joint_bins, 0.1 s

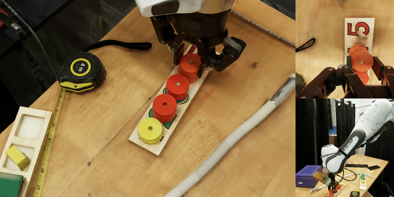R joints 13 23 13 -118 -8 140 108, 531 255 55, -1 1 -100, 98 21 -1, 35. Camera 708 -32 568, -32 34 -89, 73 69 0

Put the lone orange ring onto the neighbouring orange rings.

128 128 128 128 128 128 128 19
